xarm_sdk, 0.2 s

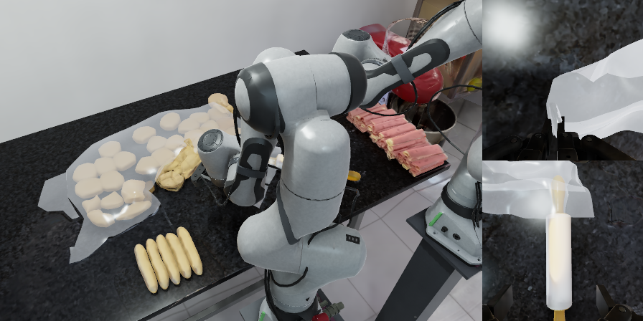R 401 -56 201, 13 12 -98, 71 -71 0, 88. L 381 244 51, 11 -27 -96, 45 -85 29, 9. Camera -327 629 1057, 61 -34 -72, -49 -87 0
right.set_servo_cartesian([400.6, -55.8, 201.3, 179.8, -10.1, 45.0])
right.set_gripper_position(850)
left.set_servo_cartesian([381.4, 244.1, 50.6, 162.9, 1.4, 27.4])
left.set_gripper_position(89)

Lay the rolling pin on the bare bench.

right.set_servo_cartesian([400.4, -55.6, 201.2, 179.8, -10.2, 45.0])
left.set_servo_cartesian([378.5, 243.5, 62.1, 162.2, 0.6, 27.9])
left.set_gripper_position(0)
